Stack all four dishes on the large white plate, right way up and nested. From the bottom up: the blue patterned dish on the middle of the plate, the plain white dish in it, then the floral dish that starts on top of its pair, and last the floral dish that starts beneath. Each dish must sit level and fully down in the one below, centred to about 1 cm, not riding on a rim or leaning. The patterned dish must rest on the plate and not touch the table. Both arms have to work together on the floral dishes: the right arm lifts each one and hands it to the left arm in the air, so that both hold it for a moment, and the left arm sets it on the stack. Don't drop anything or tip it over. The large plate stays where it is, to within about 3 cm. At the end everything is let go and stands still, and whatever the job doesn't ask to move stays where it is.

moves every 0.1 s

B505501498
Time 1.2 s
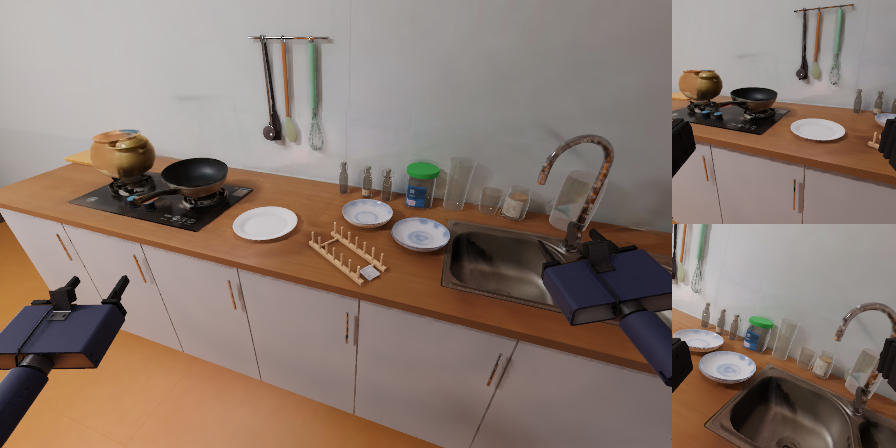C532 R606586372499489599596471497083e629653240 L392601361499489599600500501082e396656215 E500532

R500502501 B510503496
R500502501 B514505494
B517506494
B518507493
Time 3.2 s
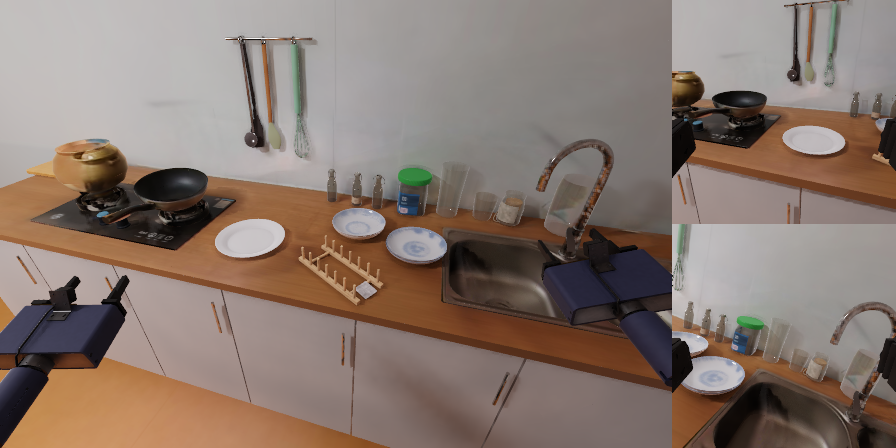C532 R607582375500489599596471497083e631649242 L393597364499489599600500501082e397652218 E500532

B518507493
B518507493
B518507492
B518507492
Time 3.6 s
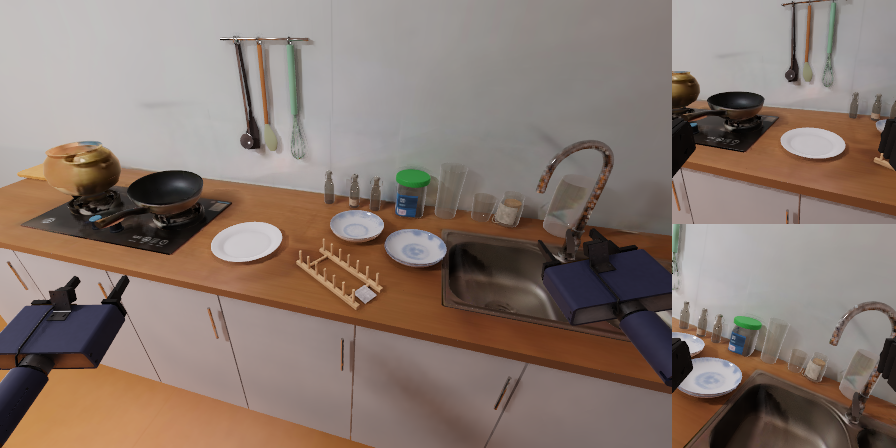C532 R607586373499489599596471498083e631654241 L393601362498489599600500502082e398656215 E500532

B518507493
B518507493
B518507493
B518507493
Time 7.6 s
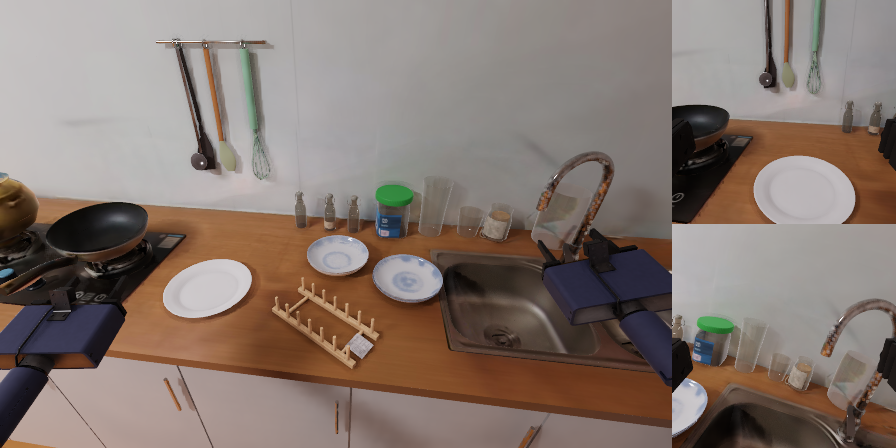C531 R605586370499489599596471498083e630654237 L391601358498489599600500502082e396656212 E500532

B518507493
B518507493
B518507493
B518507492
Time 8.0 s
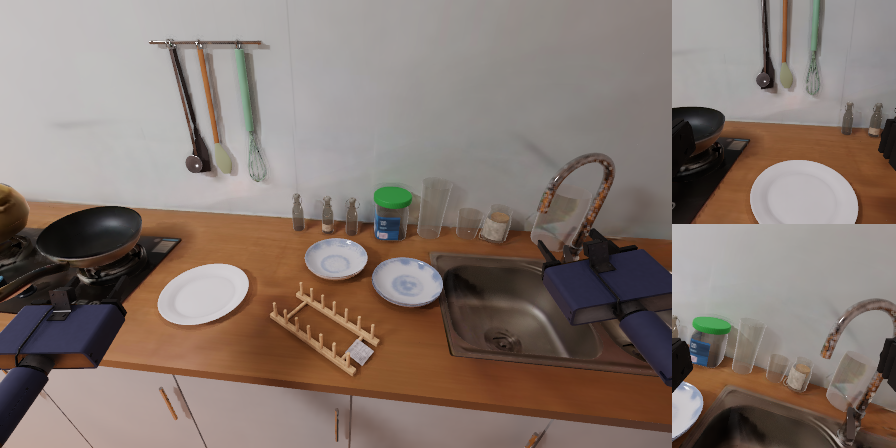C532 R607586372499489599596471497083e630653239 L393600362499489599600500501082e397656215 E500532

B518507492
B518507493
B518507493
B518507493
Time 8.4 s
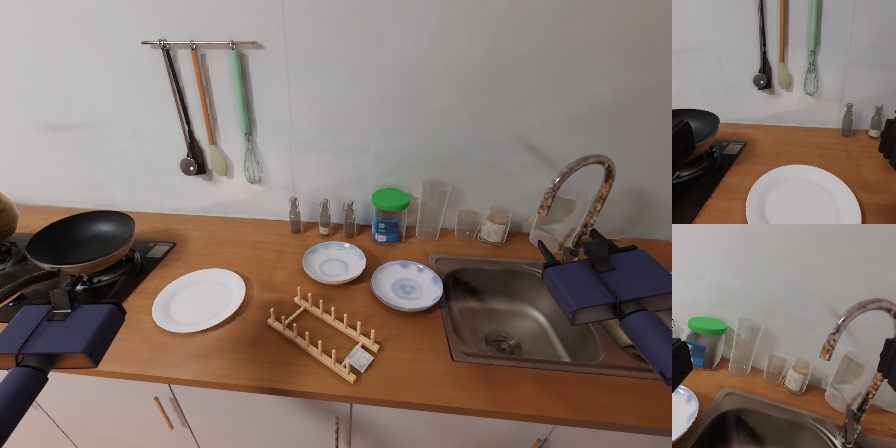C532 R604586371500489599596471497083e627654238 L390601361499489599600500501082e394656215 E500532

B518507493
B518507493
B518507493
B518507493
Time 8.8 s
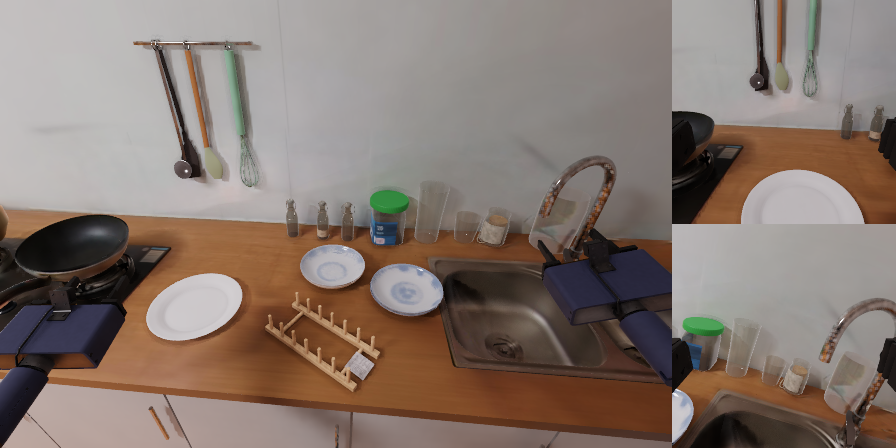C532 R609584380498489599596471498083e634651247 L395598366498489599600500502082e401653220 E500532

B518507493
B518507492
B518507492
B518507492
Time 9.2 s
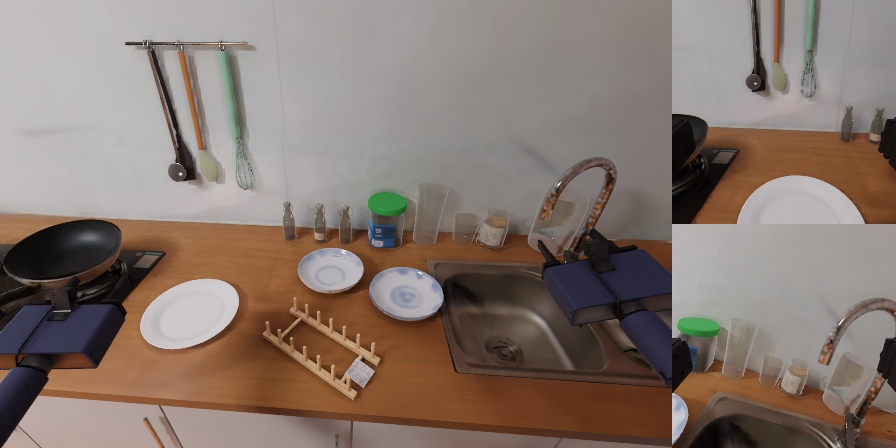C531 R605583373500489599596471496083e628650240 L391597364500489599600500500082e394653217 E500532

B518507493
B518507493
B518507493
B518507493
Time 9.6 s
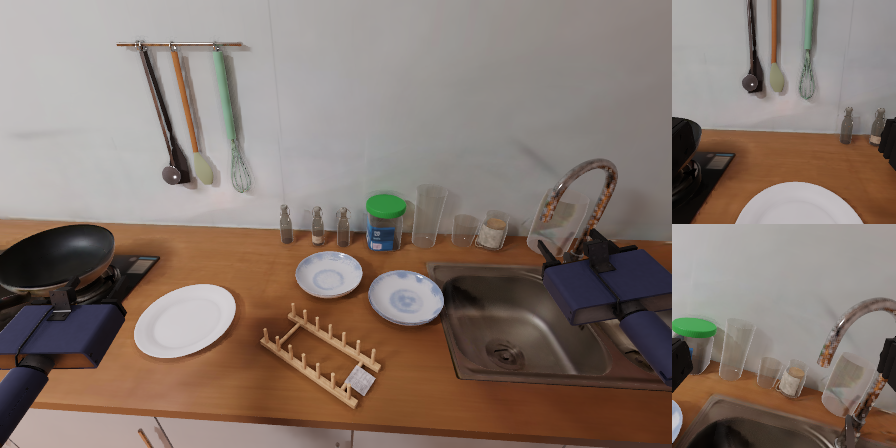C532 R609586373499489599596471497083e633653240 L395601362499489599600500501082e399656216 E500532

B518507493
B517507493
B517507493
B517507492
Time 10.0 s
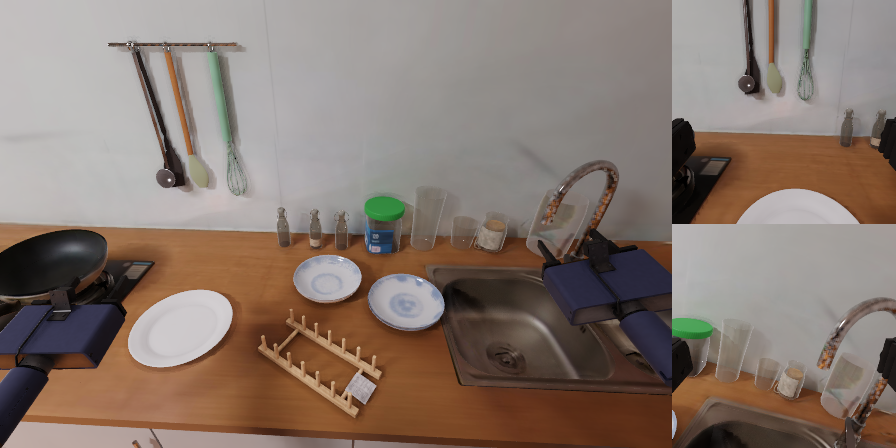C532 R605586370501489599596471496083e627653236 L391600362500489599600500500082e393656216 E500532

B518507492
B518507493
B518507493
B518507493
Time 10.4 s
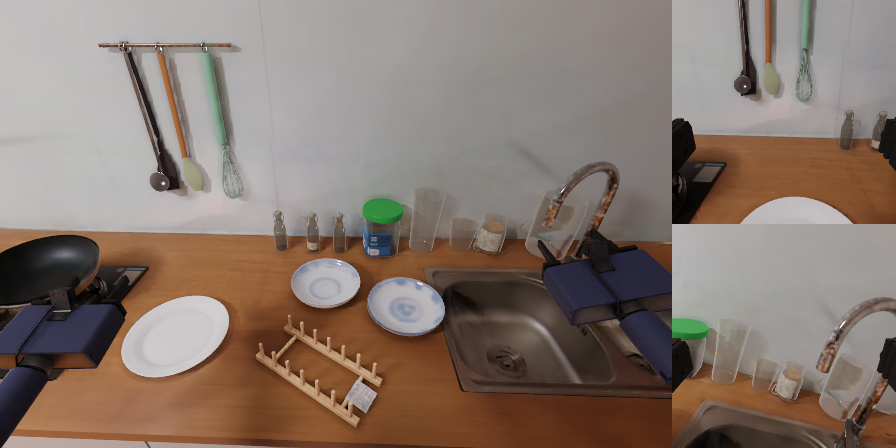C532 R607583374501489599596471495083e628651240 L392598367501489599600500499082e394653221 E500532

B518507493
B518507493
B518507492
B518507492
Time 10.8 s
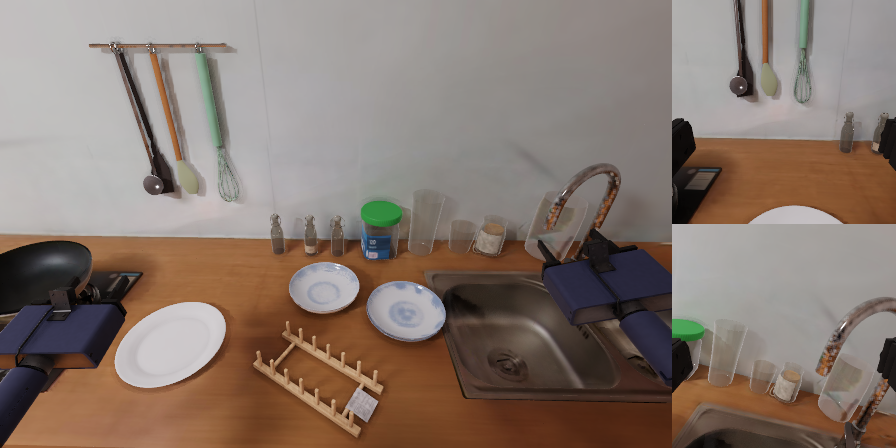C532 R608581376499489599596471498083e632648243 L394595364499489599600500501082e398651218 E500532

B518507493
B518507493
B518507493
B518507493
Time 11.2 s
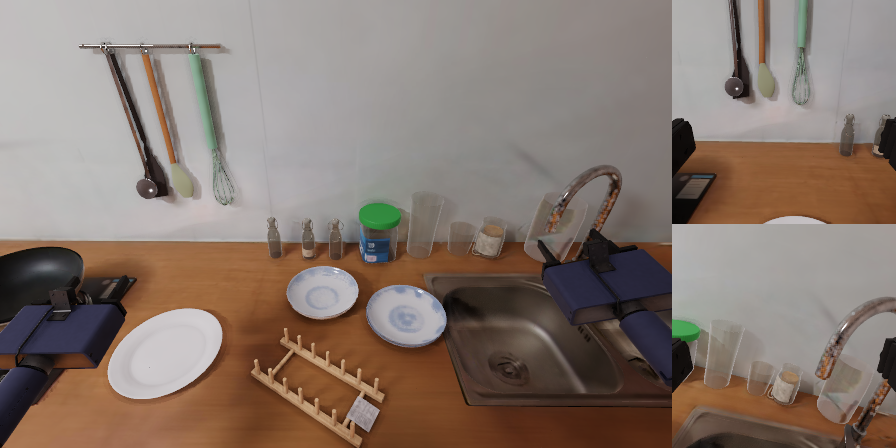C532 R605582375499489599596471497083e629650242 L391597364499489599600500501082e395652218 E500532

B518507493
B513506495
B508504496
hold
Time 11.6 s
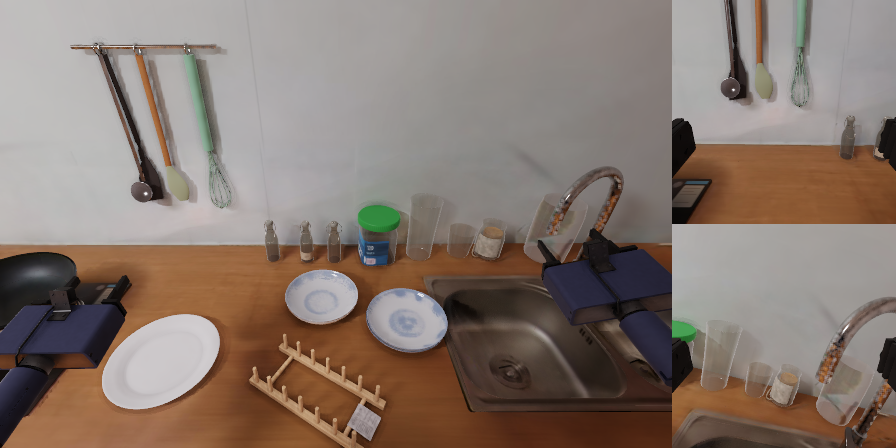C532 R605586374499489599596471497083e629653241 L391600363499489599600500501082e395656217 E500532

hold
hold
hold
E500576
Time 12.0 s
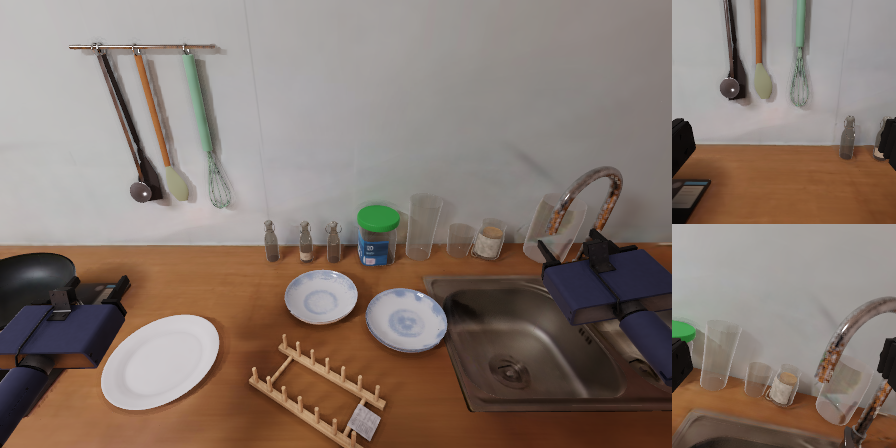C532 R605586374499489599596471497083e629653241 L391600363499489599600500501082e395656216 E500534

E500576
E500531
hold
hold
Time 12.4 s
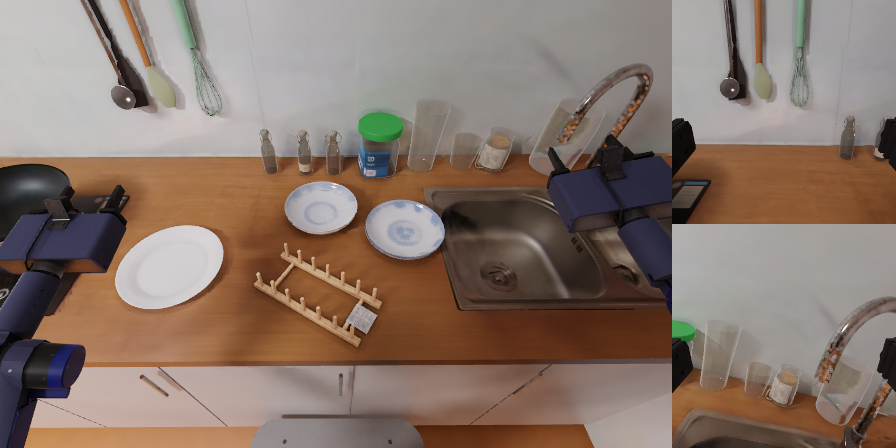C547 R605579372498489599596471499083e630647239 L391594358498489599600500502082e397649212 E500547

hold
L504502502500502503460
L507505504500504506460
L515511508501508512460
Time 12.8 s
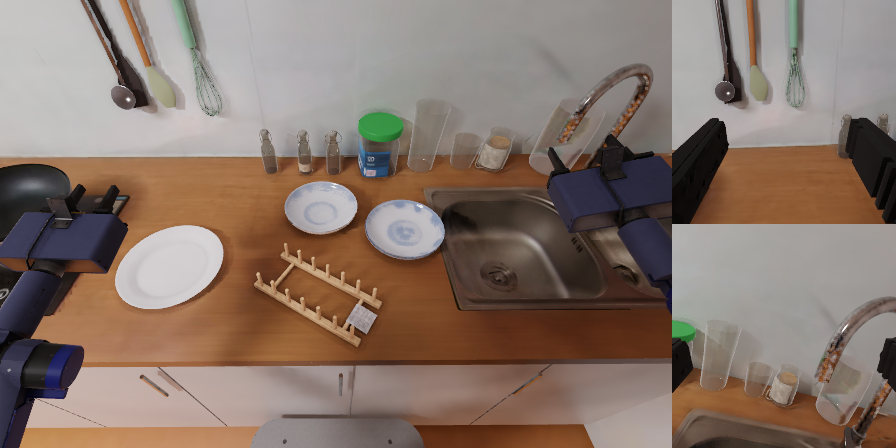C547 R605579372498489599596471499083e630647239 L393594359503488599600506498044e390648212 E500547

L522516511501512518460
L529522515501516524473
L534525518501519527489
L534525518501520529500
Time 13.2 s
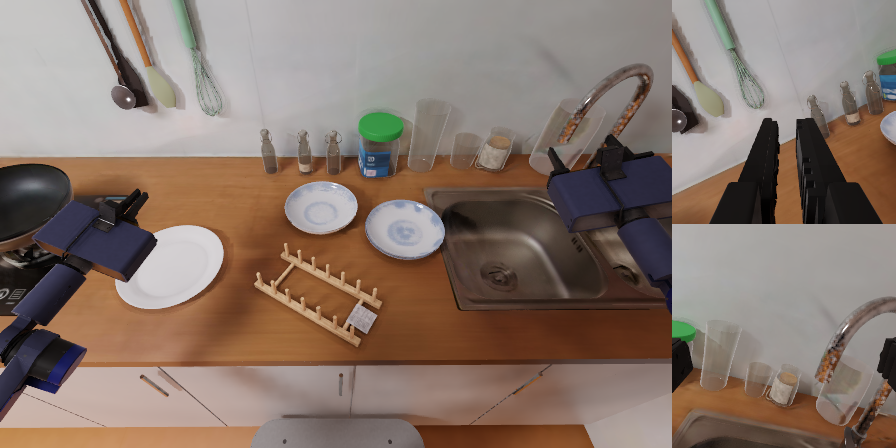C547 R605579372498489599596471499083e630647239 L407604366531493595588540474007e360639219 E500547

L533525518502519529500
L532524519502519529500
L533525519502520529500
L530523520503519529500
